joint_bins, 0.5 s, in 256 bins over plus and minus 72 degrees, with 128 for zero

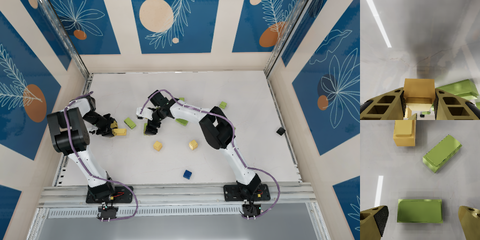R joints 47 136 108 -30 -26 -36, 337 161 50, -1 64 -76, 100 1 0, 82. L joints 17 109 70 -59 26 -70, 307 320 39, -1 -45 -89, 100 -1 0, 31. Camera -176 -5 939, 52 -1 -86, -2 -100 0

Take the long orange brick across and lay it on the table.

128 132 121 138 128 129 224 128 130 124 135 127 127 71
